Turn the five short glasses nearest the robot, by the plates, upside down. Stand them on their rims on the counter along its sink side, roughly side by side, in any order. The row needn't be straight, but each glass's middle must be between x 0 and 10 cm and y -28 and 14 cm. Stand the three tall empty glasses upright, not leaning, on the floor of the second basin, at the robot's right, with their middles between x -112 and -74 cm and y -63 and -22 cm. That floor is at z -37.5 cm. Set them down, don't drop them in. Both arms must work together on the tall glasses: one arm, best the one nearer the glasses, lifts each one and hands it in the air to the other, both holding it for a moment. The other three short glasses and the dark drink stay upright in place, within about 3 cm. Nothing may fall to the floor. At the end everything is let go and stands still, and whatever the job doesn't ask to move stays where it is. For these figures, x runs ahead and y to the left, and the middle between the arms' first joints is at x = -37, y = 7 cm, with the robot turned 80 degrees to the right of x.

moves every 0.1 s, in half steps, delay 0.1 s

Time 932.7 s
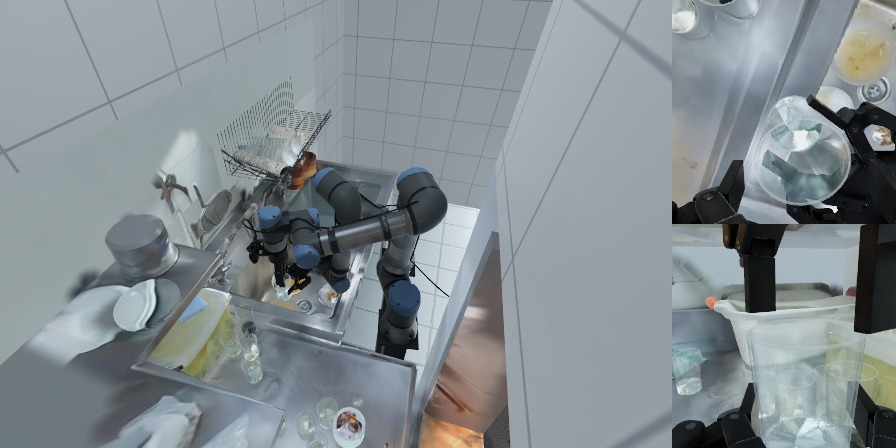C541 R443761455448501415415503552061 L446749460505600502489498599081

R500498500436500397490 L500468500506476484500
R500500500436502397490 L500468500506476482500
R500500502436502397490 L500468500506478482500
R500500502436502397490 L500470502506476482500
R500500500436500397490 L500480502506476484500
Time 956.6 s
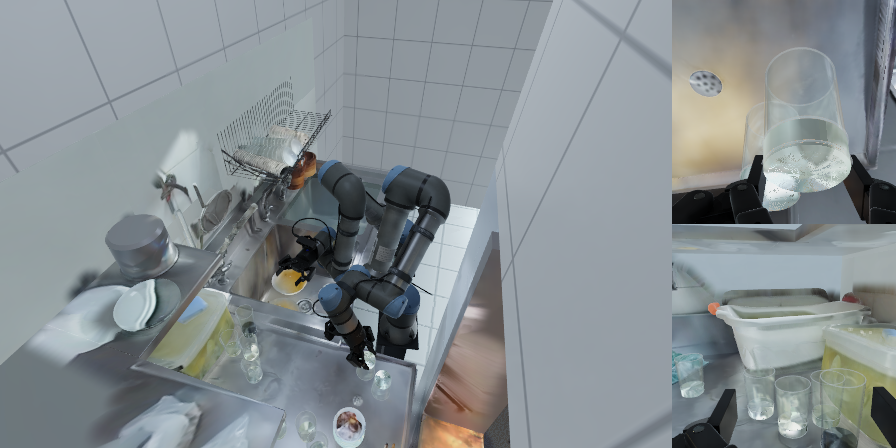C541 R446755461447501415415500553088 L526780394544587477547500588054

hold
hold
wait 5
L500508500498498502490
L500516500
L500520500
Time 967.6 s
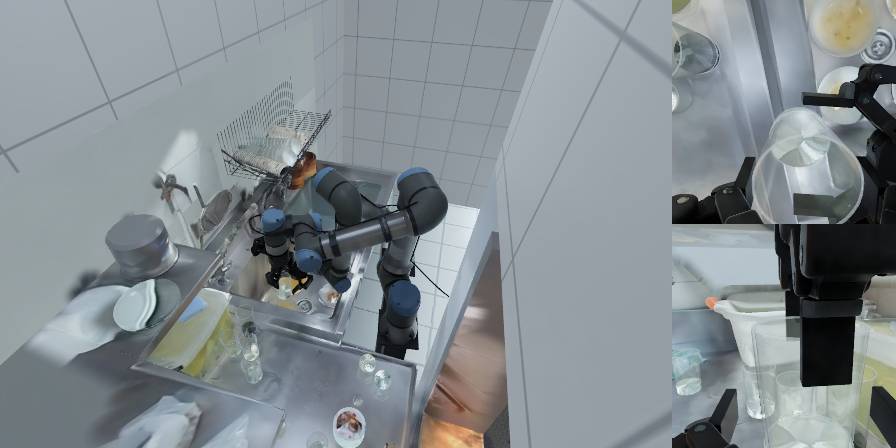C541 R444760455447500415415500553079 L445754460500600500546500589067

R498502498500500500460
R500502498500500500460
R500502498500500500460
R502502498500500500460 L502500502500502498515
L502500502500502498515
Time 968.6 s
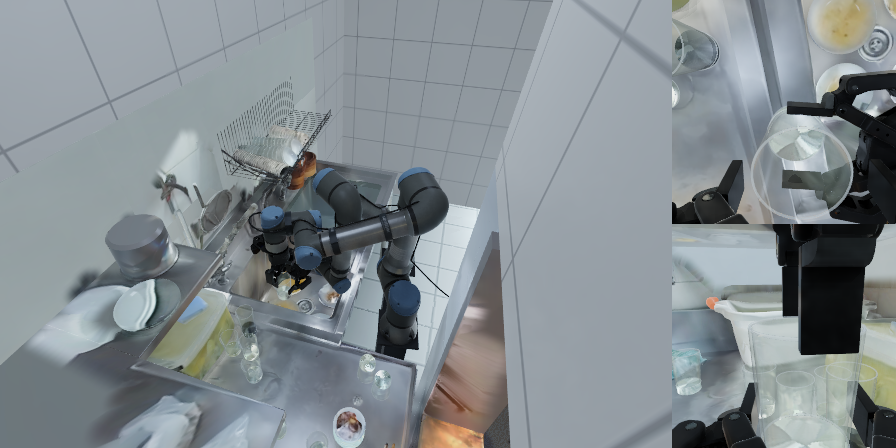C541 R443761455447500415415500553061 L446751460502600499545500589082

R500500500452500423490 L502468498496488488500
R500500500436500395490 L502468498496488488500
R498498500436500397490 L502468500496488490500
R498500502436500397490 L500468498496488488500
R498496502434500399490 L502468498496488488500
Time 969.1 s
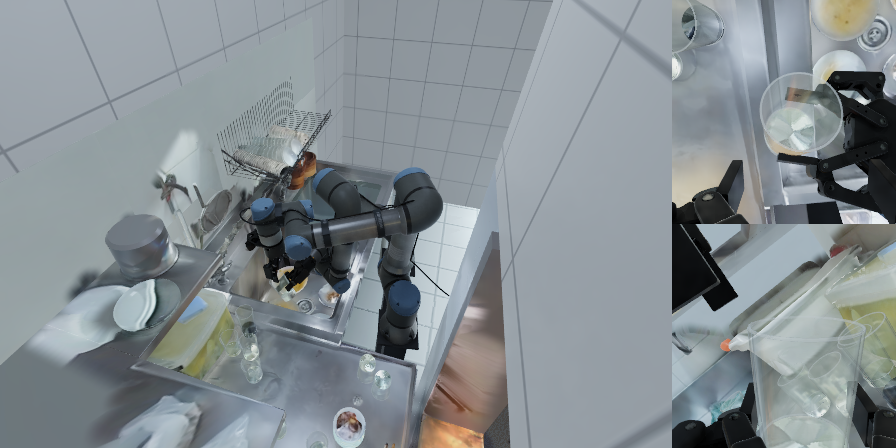C541 R444761455448501415432560542061 L446744460510599497537499593082

R500500502436500397490 L500480498494488488500
R500500502436500397490 L502490500496490490500
R500500502436500395490 L500500500496490488500
R500496502436502397490 L502500498496488488500
R500500502436500397490 L500512498494488488500
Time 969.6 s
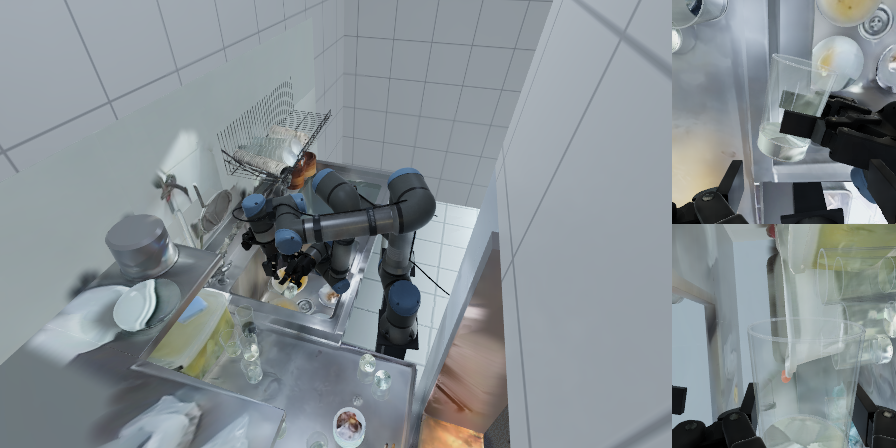C541 R444761455448500415513599492061 L447740460521598496527498596082

R500500502436500397490 L502522498496488488500
R500498502436500397490 L502530500496488488500
R498498502436500397490 L502530498496488488500
R498498502436500397490 L500530498496488490500
R500496500436500397490 L500530498496490488500
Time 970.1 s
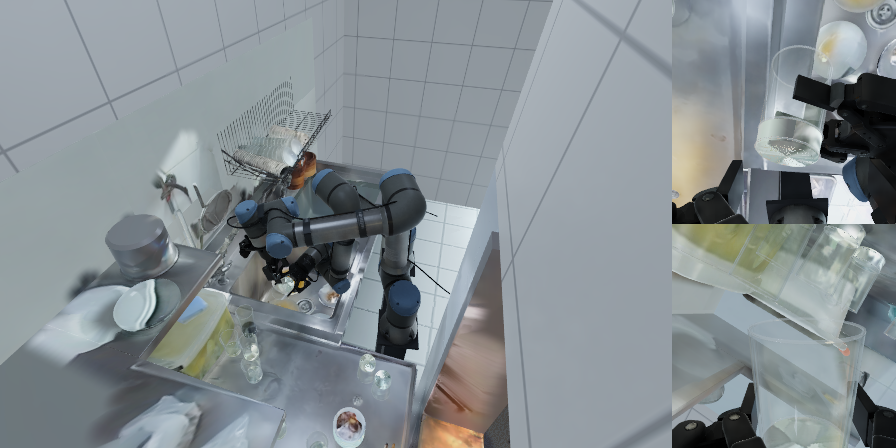C541 R444761455447500415573551455061 L447745459529596495518499598082

R500500502461500435490 L500530500496494492500
R500500502485500474490 L500530500
L500518500
L500518498
L500520498
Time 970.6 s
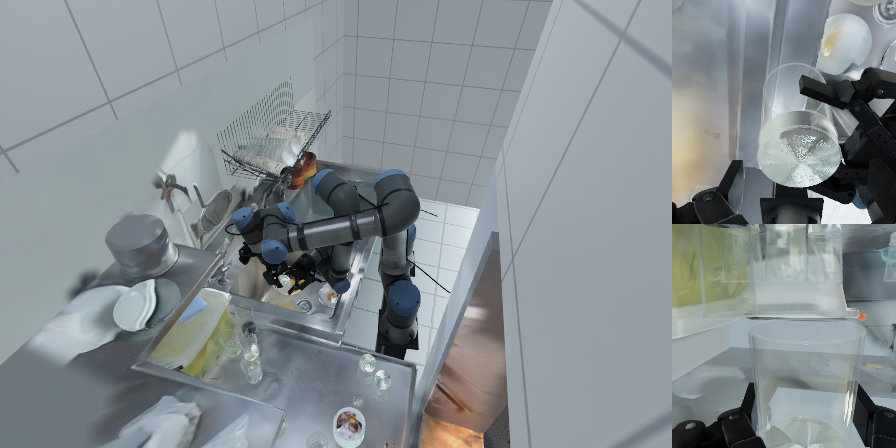C541 R444761455448500415585500448061 L448751459534594495514500599082

L500522498
L500514498500500500460
L500508498500500500460
L500504498500500500460
L500502500500500500460
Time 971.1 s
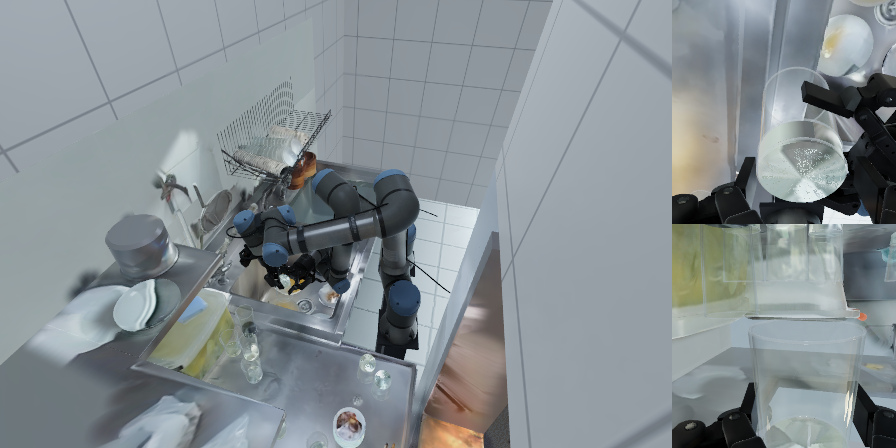C541 R443761455447500415585500447061 L448754459534594495514501599061

R500500500 L500500500500500500460
R500500500 L500500500500500500460
L500500500500500500460
hold
hold
R502500500500500500528
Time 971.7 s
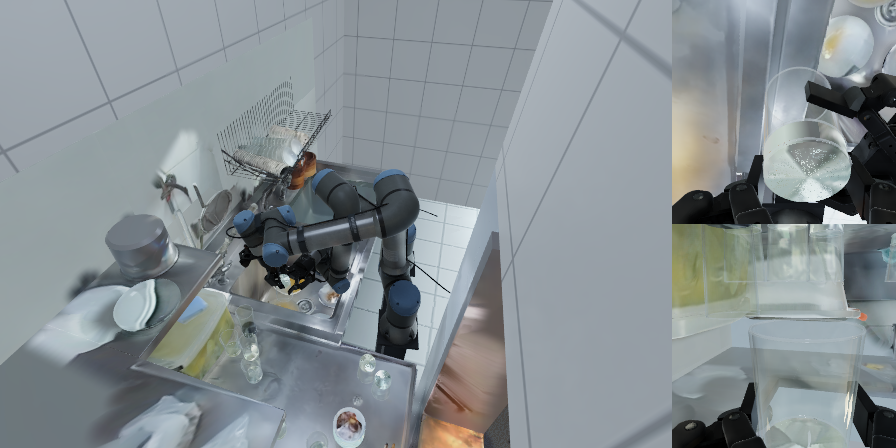C541 R443761455447500415585500447061 L447754459534594495514500599055

R502500502500500500528
R504494506500500500528
R506488510500500500521
R506486512500500500507
R508484516 L496492492
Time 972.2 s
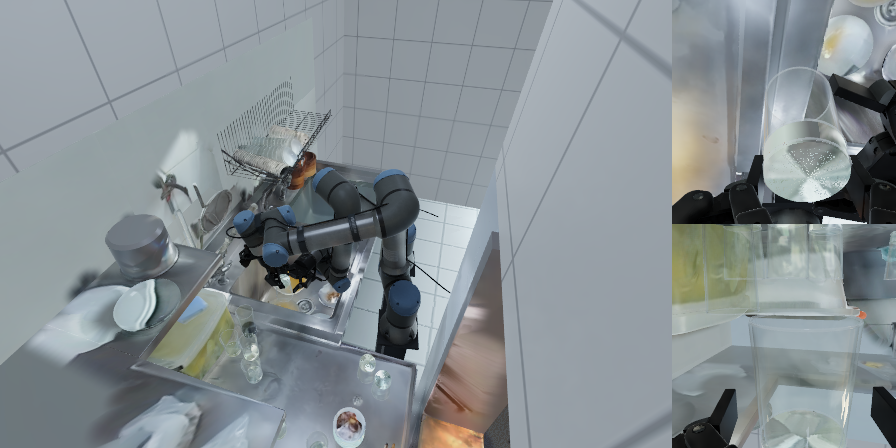C541 R444760457448500415585501448088 L448754459534594495514500599055

R510482518 L492484486
R510478520 L486478480
R510478518 L486478480
R506486512 L490486484
R504494506 L494492490
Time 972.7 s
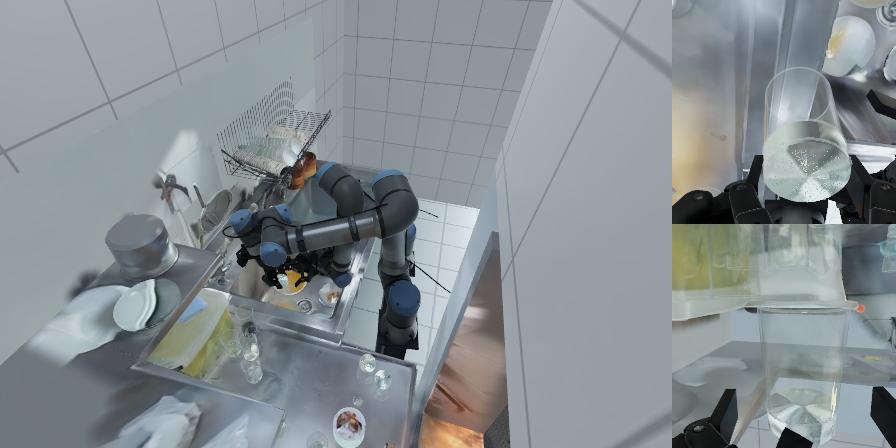C541 R446755460448500415585501448088 L446751456534594495514500599055

L496496496
L496496496
L496496496
L496496494
L494496494
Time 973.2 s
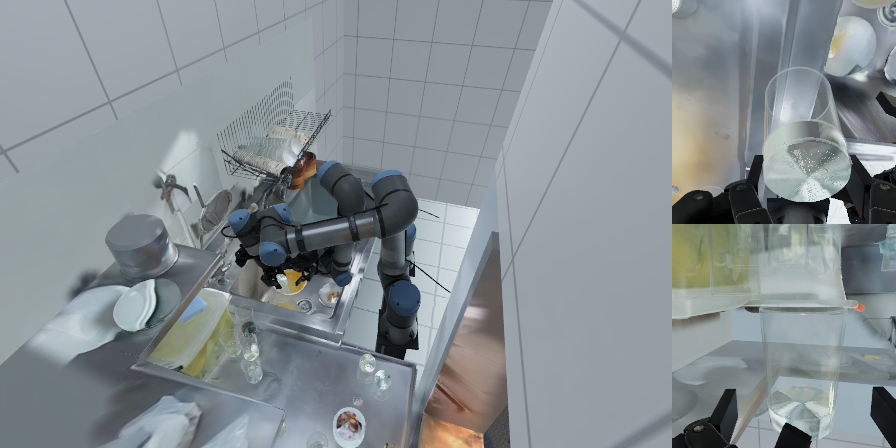C541 R447755461448500415585500448088 L445750455534594495514500599055

L494496494
L496496494
L496496494
L496496494
L496496498
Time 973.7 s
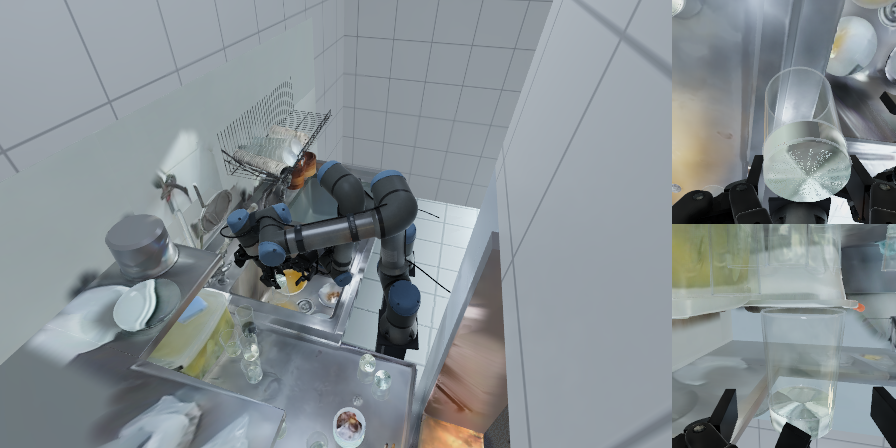C541 R447755461448500415585500448088 L445749454534594495514500599055

hold
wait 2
L500504484
L513514448
L534532395502500502490
L561546351
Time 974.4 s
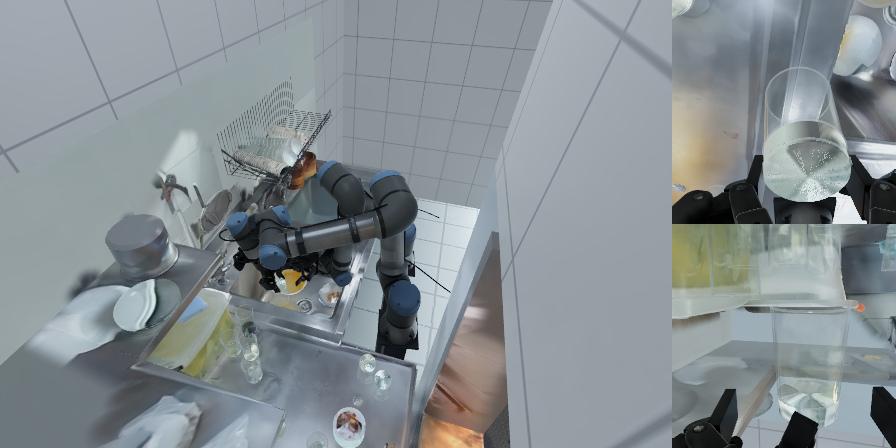C541 R447755461448500415585500448088 L445749451534594495514500599055

L590558322502500504490
L620568314
L648574321
L665578343
L673576373498500500490
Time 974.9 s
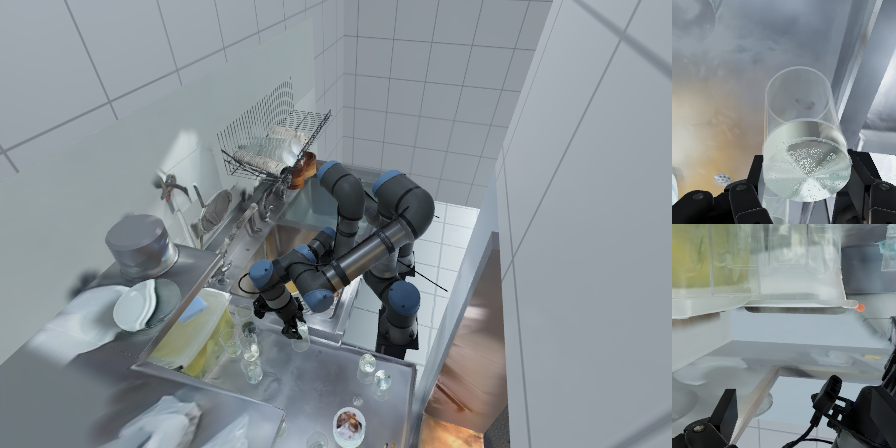C541 R447755461448500415585500448088 L467763413532595496514499599055

L668572405
L649562437498500498490
L617548462
L572530481500500496490
L530512493
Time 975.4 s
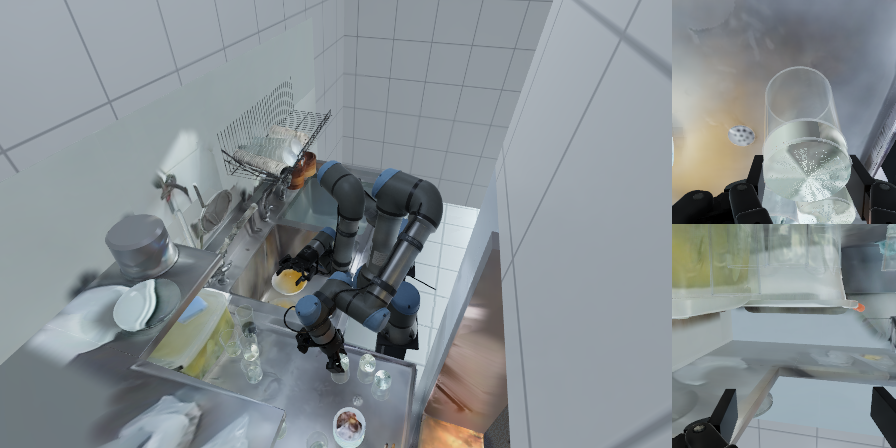C541 R447755461448500415585500448088 L504779392533594495514500599055

L506504498
hold
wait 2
L502510500
L502520500498498502490
L502518500
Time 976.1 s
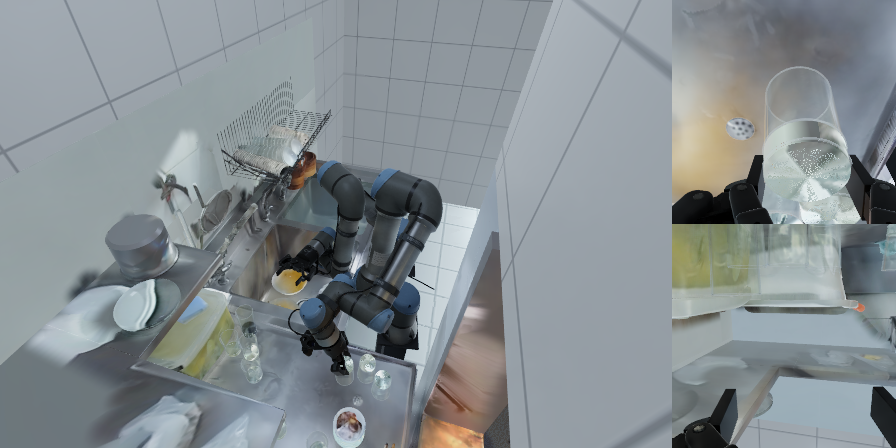C541 R447755461448500415585500448088 L506781391534594495514500599055

L502514500
L500514500
L500514500
L500510500
L500506500500500500521
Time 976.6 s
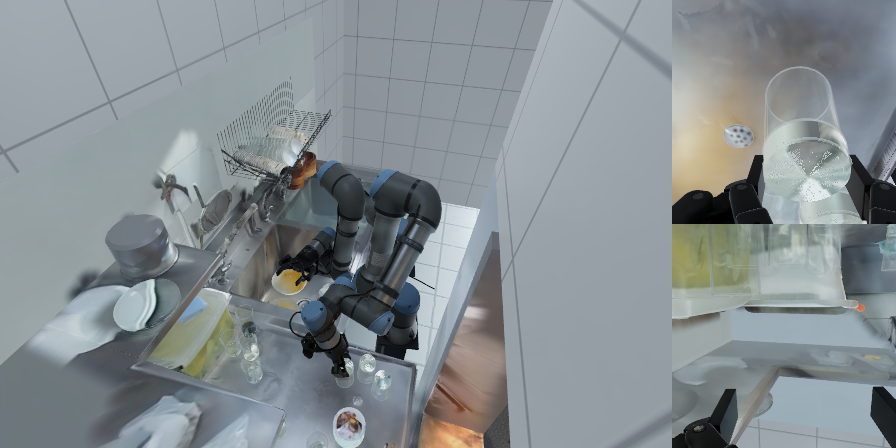C541 R447755461448500415585500448088 L506784391533594495513501599055

L500504500500500500521
L500502500500500500521
L502500502500500500516
L502490502
L500478500
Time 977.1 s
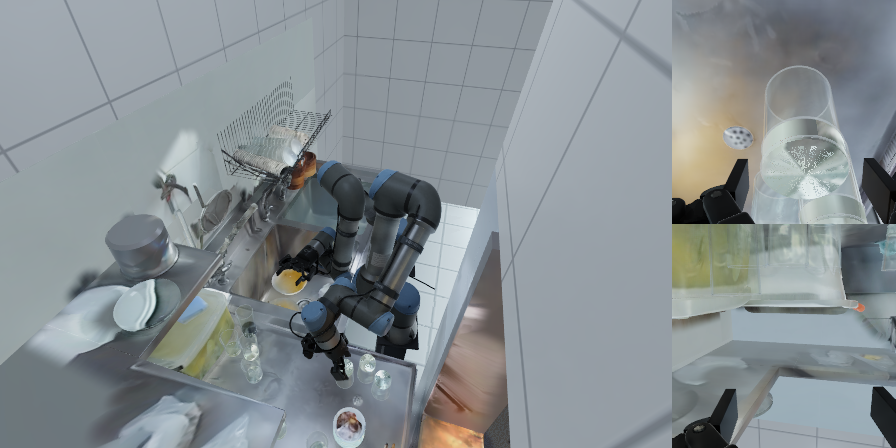C541 R447755461448500415585500448088 L507785391534594495513501599076

L500468498
L498466498
L500466500500500500512
L498468498500500500512
L500478498500500500512
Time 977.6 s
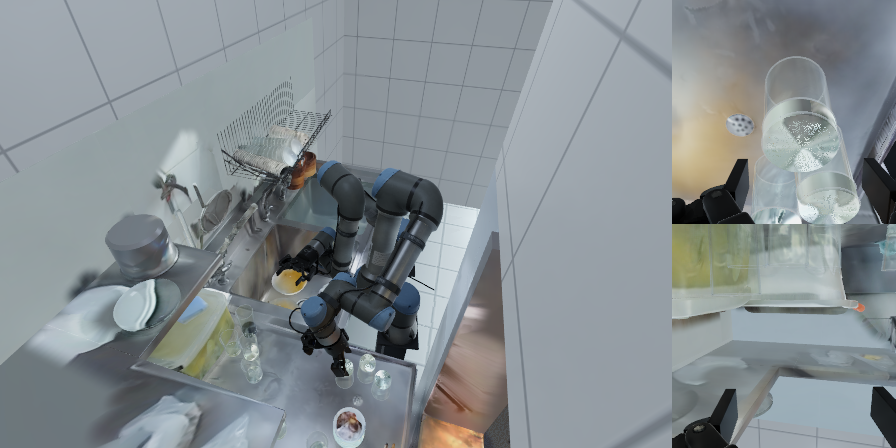C541 R447755461448500415585500448088 L507779391534594495513500599081

L498490498
hold
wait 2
L492496492500504500500
L471492471502516502500
L437486441504530504500
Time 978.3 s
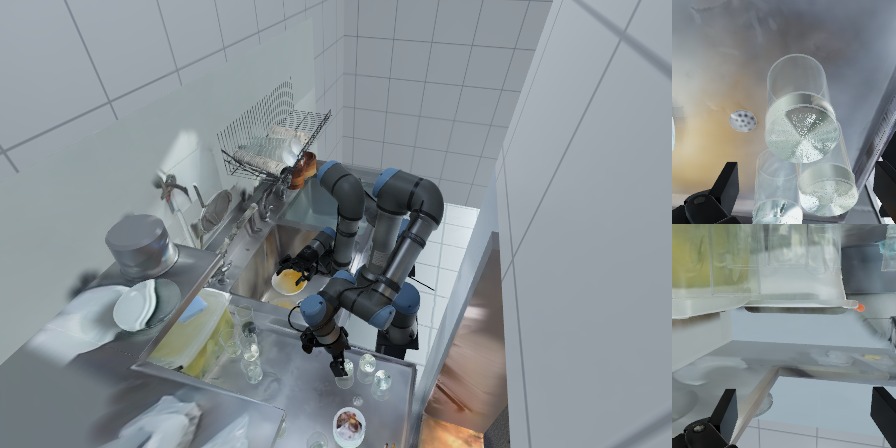C541 R447755461448500415585500448088 L506776390534594495515500599087

L406484414504544506500
L380486398504556508500
L362492387504564508500
L348500385504566506500
L346508391504566504500
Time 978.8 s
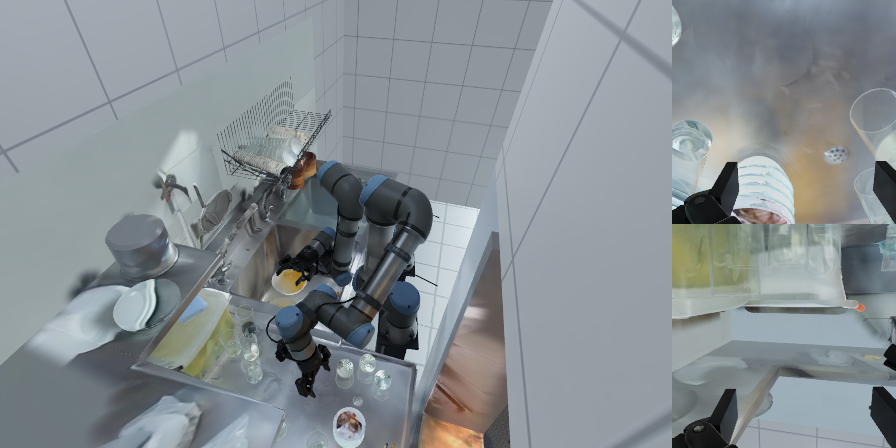C541 R447755461448500415585500448088 L481774369525596486552499586087

L354516403502562504500
L374520417502554504500
L399520438500542502500
L435514463500528500500
L470508485500512500500
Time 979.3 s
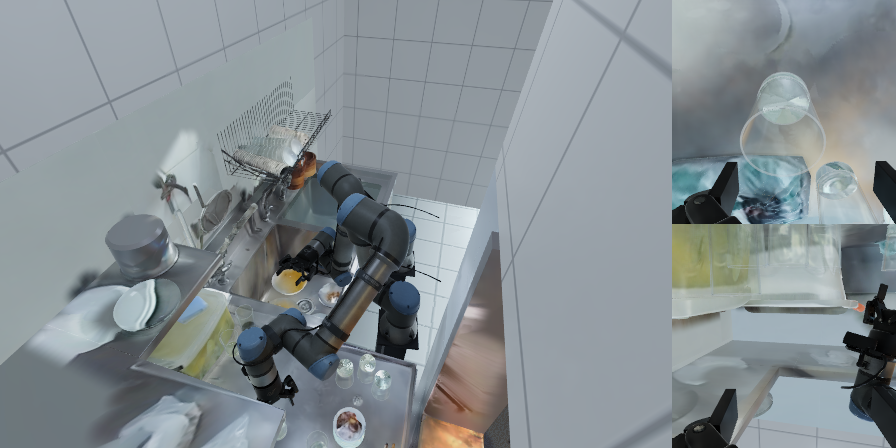C541 R447755461448500415585500448088 L452777350515597479583500556087

L494502496
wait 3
L500510498
L502520498
L502528498
L504528500
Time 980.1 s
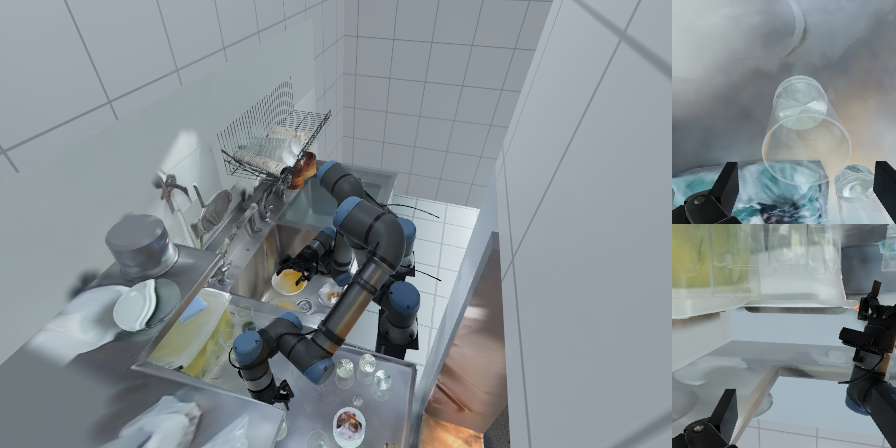C541 R447755461448500415585500448088 L450779348514597478584500554087

L502518500
L502518500
L502520500
L504522500
L504518500
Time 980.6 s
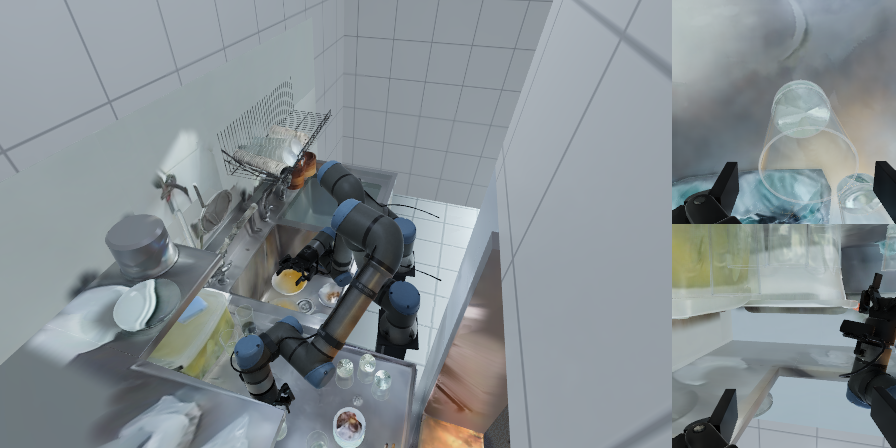C541 R447755461448500415585500448088 L450784348514597478584500554087

L504518500
L502520500
L502514500
L502508500500502500460
L502506500500502500460
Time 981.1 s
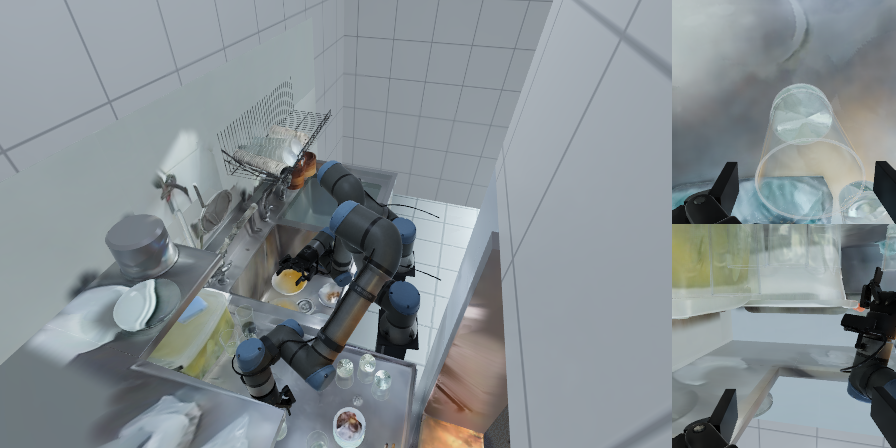C541 R447755461448500415585500448088 L451787348514597478584500553087

L502504500500500500460
L502502500500500500460
L502502502500500500460
L502502502500500500460
L502492502500498500460
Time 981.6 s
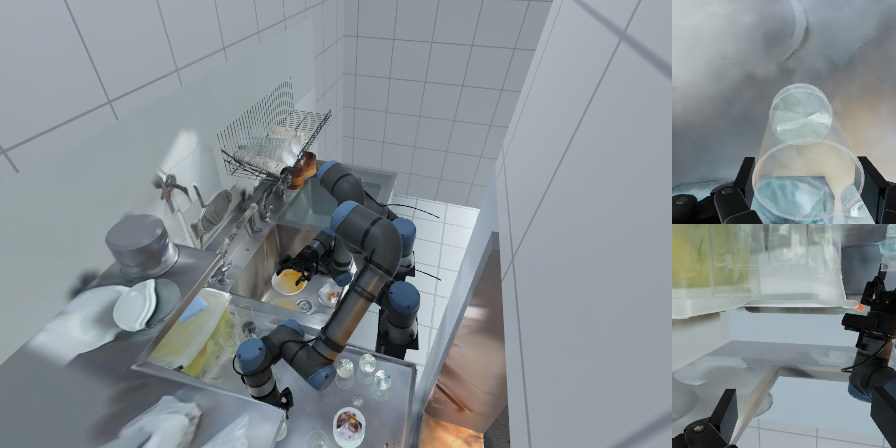C541 R447755461448500415585500448088 L451787347513597478585501553067

L502480502
L500468502
L498462498
L498476498
L498488500
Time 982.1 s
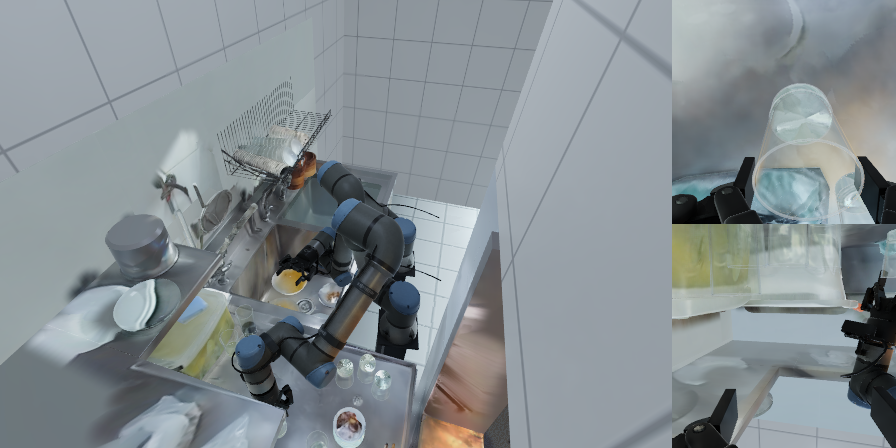C541 R447755461448500415585500448088 L451783348514597478585500553067

hold
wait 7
L491482538
L480446626
L478418706
L490426692
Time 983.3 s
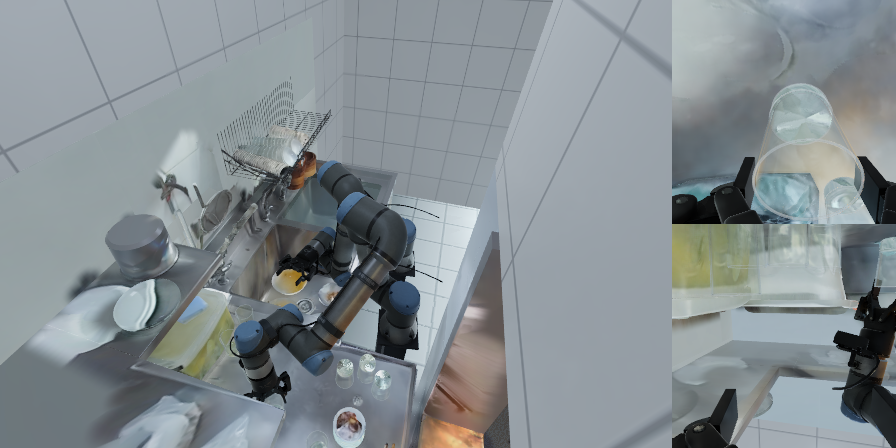C541 R447755461448500415585500448088 L448776361513597478584501554067

L500464602
L503494528
L502504502
L502504500
L502504500
L502504500
L502504500
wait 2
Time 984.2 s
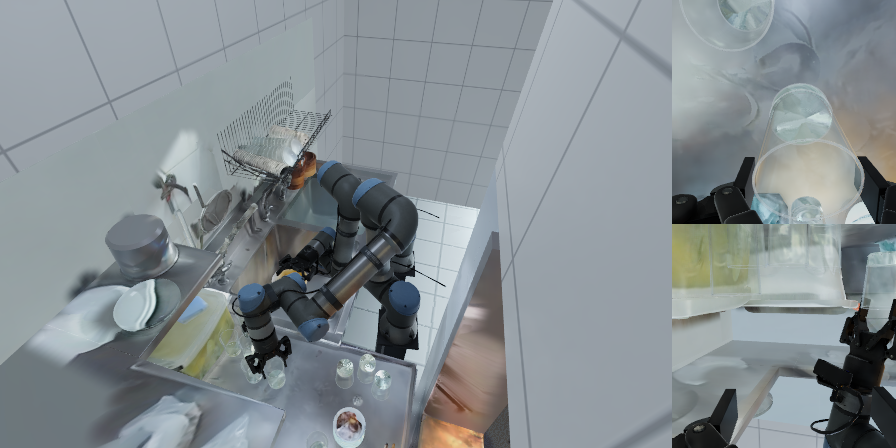C541 R447755461448500415585500448088 L448768379513597478584501553067

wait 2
L492496520
L473486571502498502490
L453472645
L446456707
L459448745500502500490
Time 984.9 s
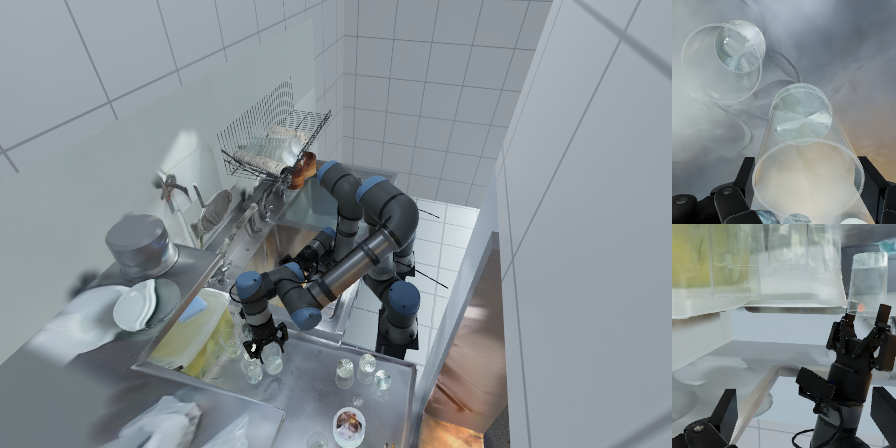C541 R447755461448500415585500448088 L443766396513597479584500554067

L481446756
L505448738
L520456692498500500490
L522468624
L511484556
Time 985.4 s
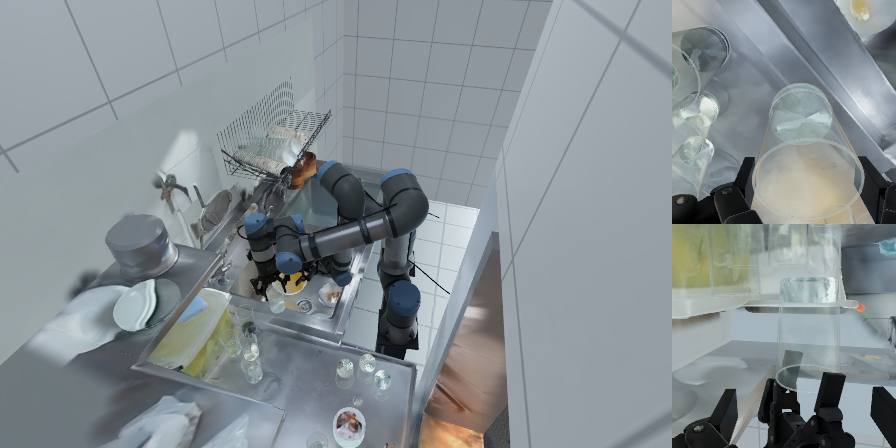C541 R447755461448500415585500448088 L441756447514597478584500554067

L502492514
L498494502
L498494502
L500496502
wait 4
R496508492 L506498508
R492516484498500498500 L512498516
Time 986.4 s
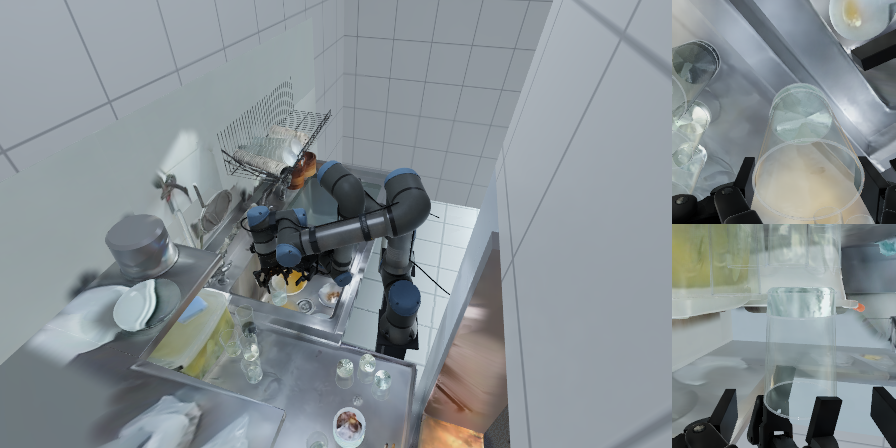C541 R446755461448500415585501448088 L442755451514597478584500554067

R488522478 L516500524
R490524478 L518502524
R490522478 L518502524
R490524478 L520502522
R492514484500500500460 L514504514
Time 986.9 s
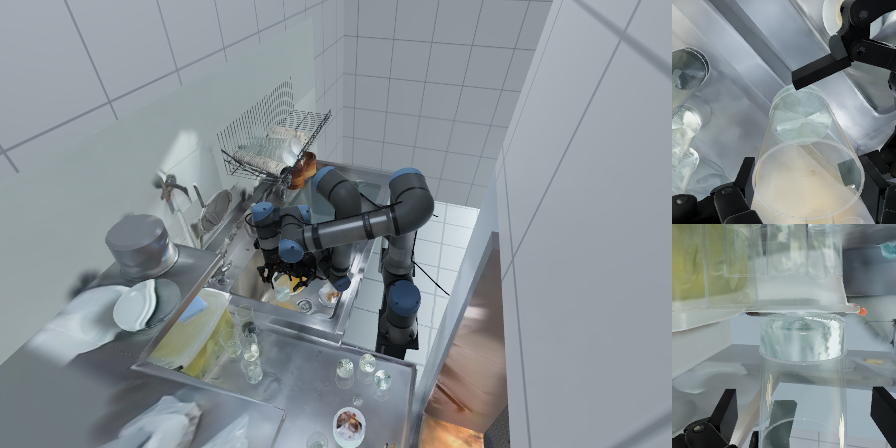C541 R444759456447500415585499447088 L445754456513597478584500554067

R496508492500500500460 L508502506
R500502496500500500460
R500502498500500500460
R500502498500502498460
R500502500500500498460
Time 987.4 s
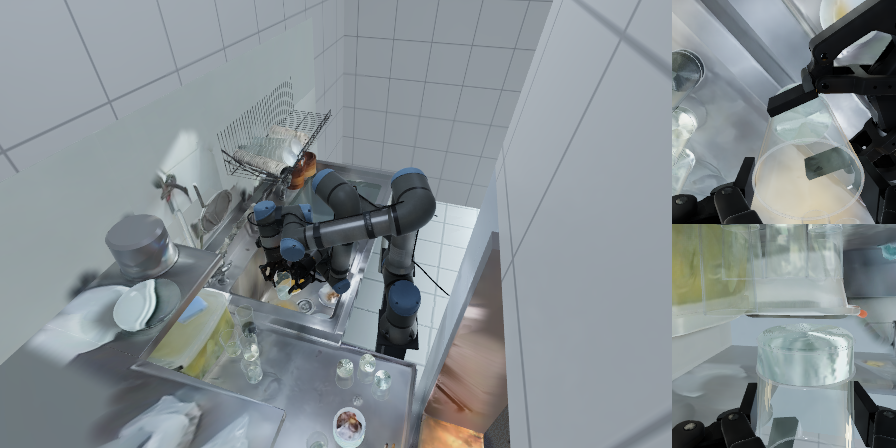C541 R444760455447499415585500447062 L446754458513597478584501554067

R500502500500500498460 L502502502500502498514
R498502500 L502502502500502498514
L502490500500502498514
L500478500500500500511
L498470500500488502500
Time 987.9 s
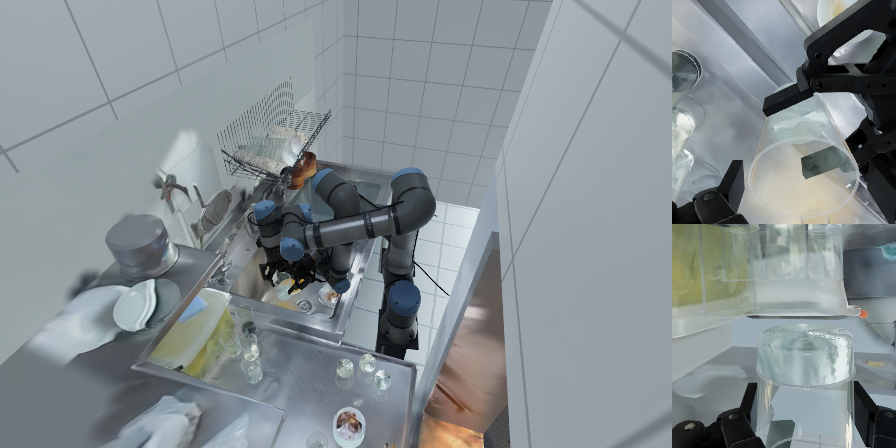C541 R443760455447500415585499447062 L447753458514596478585500553081

L498470500502478502500
R500502498525500539490 L498470500502470502500
R500502500548500577490 L500468500502470502500
R500500500566500605490 L500468500500470502500
R502498500564500603490 L500470500502470502500
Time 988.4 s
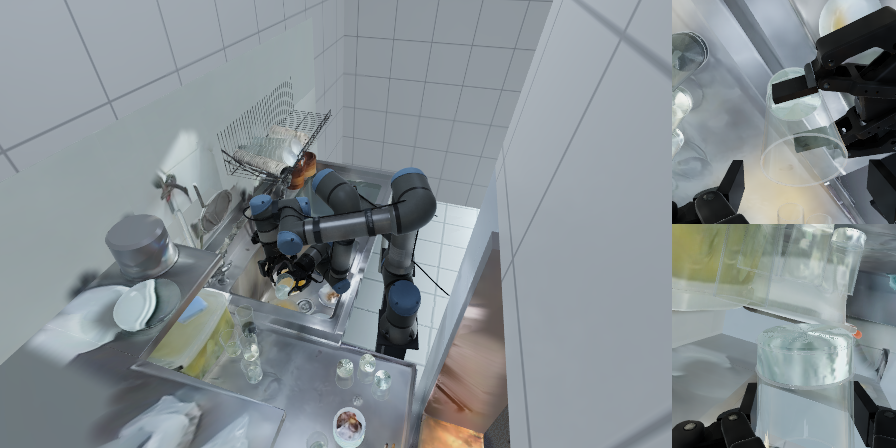C541 R443761455447500415580534450062 L447746458516597482574500568081

R500498500564500603490 L498470500502470504500
R500498500564500603490 L498470500502470504500
R500496500564500605490 L500478500500470504500
R500496500564500605490 L500488500502470502500
R500496500564500605490 L500500500502470502500
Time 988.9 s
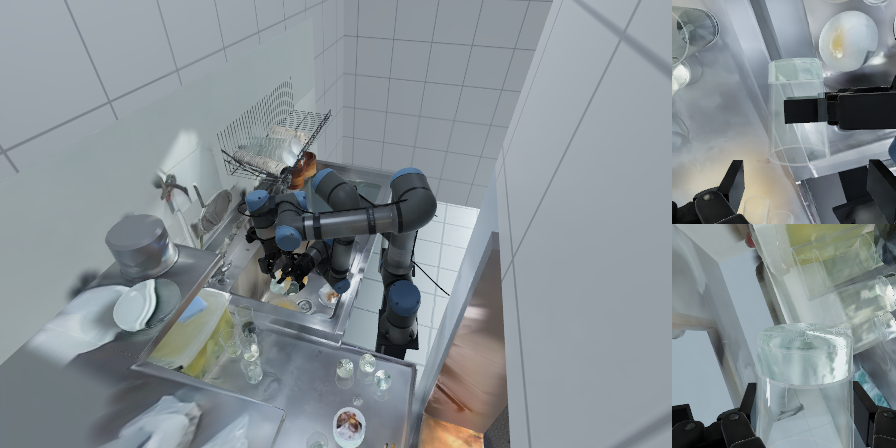C541 R443761455447500415521597487062 L447740459518598487555501583081

R502498500564500603490 L498500500502470502500
R502496498564500603490 L498514500502470502500
R502496498564498603490 L500524500502470502500
R500496498564498605490 L500534500502470502500
R500496500564500603490 L500534500500470502500
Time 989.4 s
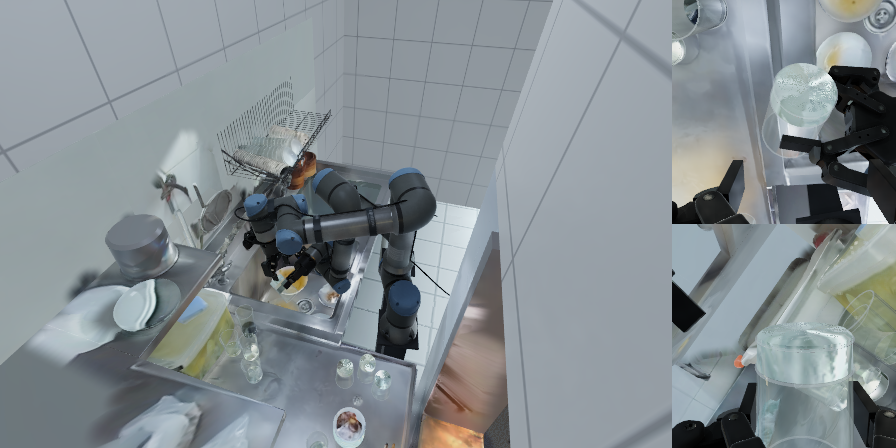C541 R443761455447500415450580532062 L447742459518598492536501593081

R500496502564500605490 L500534500502468502500
R502500500564500603490 L500534500502468502500
R502498500541500567490 L500534498502480502500
R500498500515500526490 L500532498500494500500
L500520498
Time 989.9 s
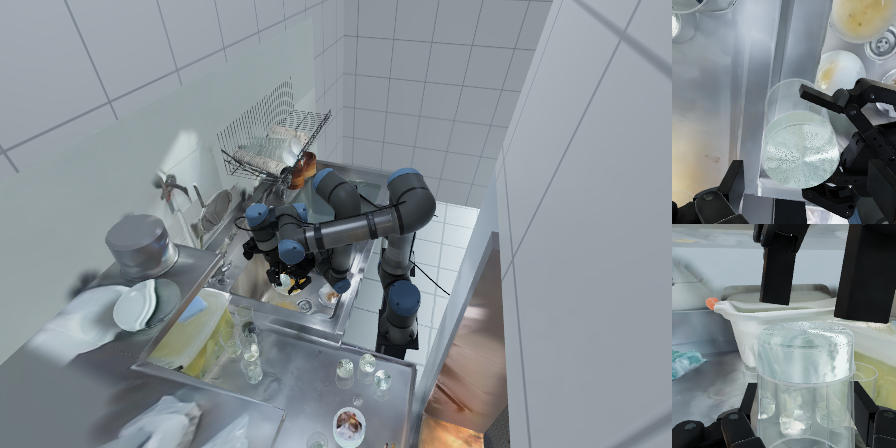C541 R443761455447500415415501553062 L447750460517598498514500599081

L500520498
L500522498
L500522500
L500514500
L500510500
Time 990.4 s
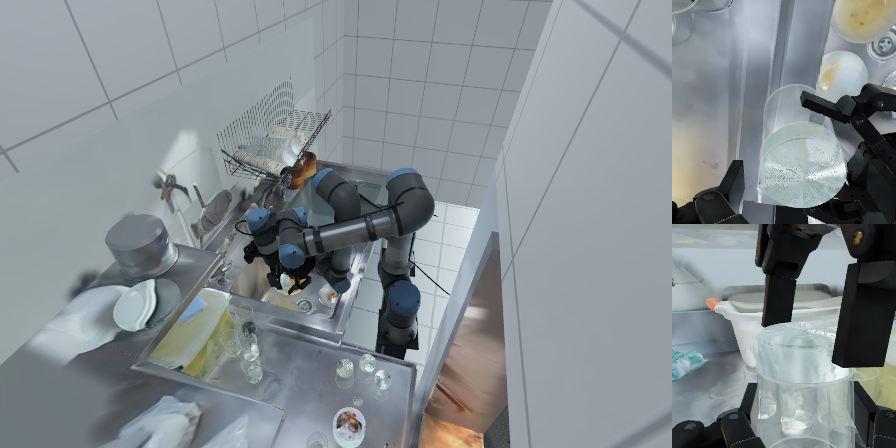C541 R443761455448500415415501552062 L446753460517598498514500599081

L500508498500500500460
L500504498500500500460
L502502498500500500460
L502500498500500500460
L502502502500500500460
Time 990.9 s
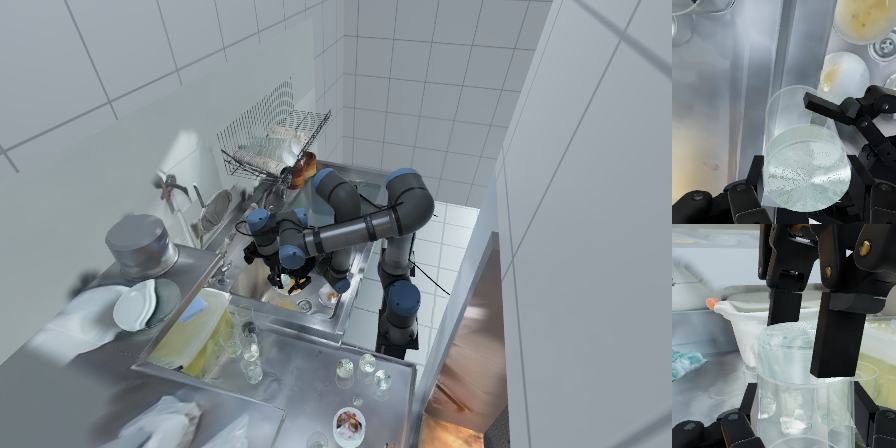C541 R443761455447500415415501553062 L446754459517599497514500599056

L502502502500500498460
R500500500500500500527 L502502502500500498460
R502500500500500500527
R504492508500500500527 L498496494
R508486514500500500520 L492486486
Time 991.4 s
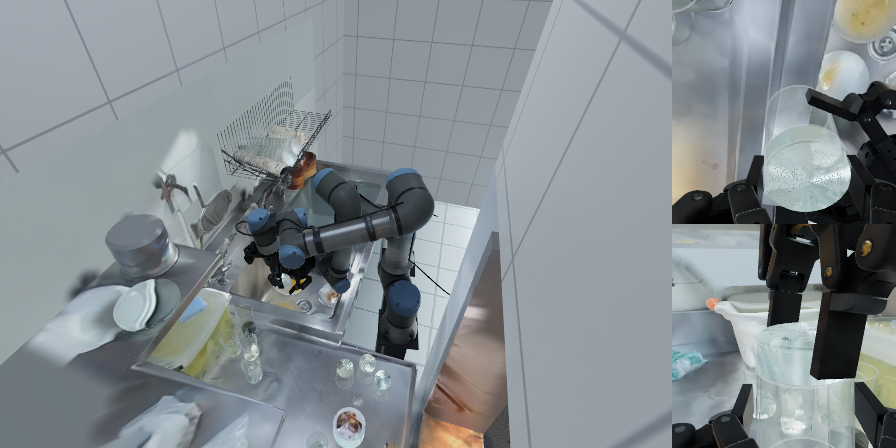C541 R443761455447500415415501553075 L447754459518598497514500599056

R510480520500500500507 L486480480
R510480520 L486478480
R510480520 L486480480
R510480520 L488478478
R508488512 L492486486
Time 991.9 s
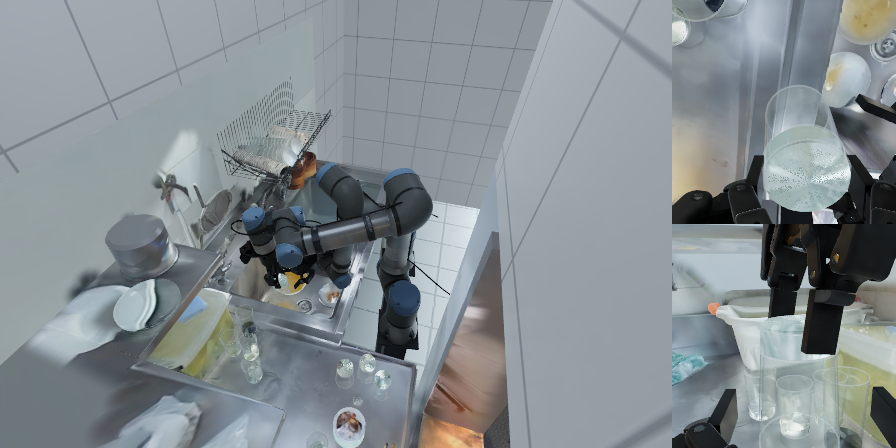C541 R445756459447500415415501553088 L444750456518598498514500599056

R504494506 L496494492
hold
hold
L506508480
L525526436
L560552379500500502490
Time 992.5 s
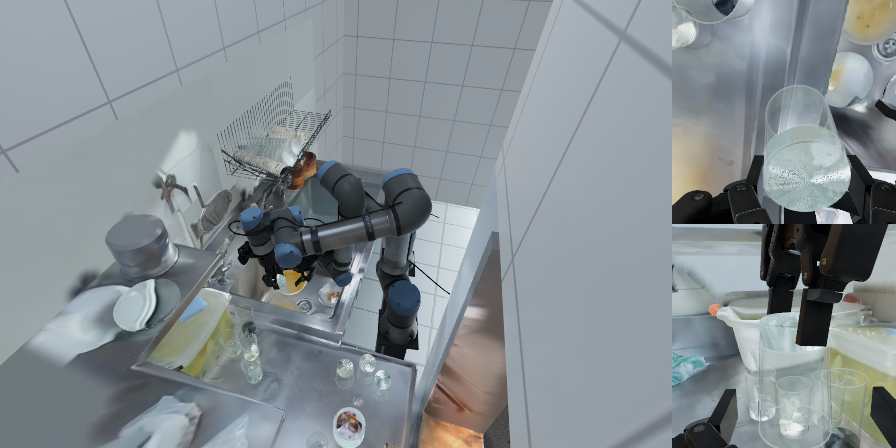C541 R446755461447500415415501553088 L444749452518598498514500599056

L597574338
L633590325
L657602337
L669604365
L660596403
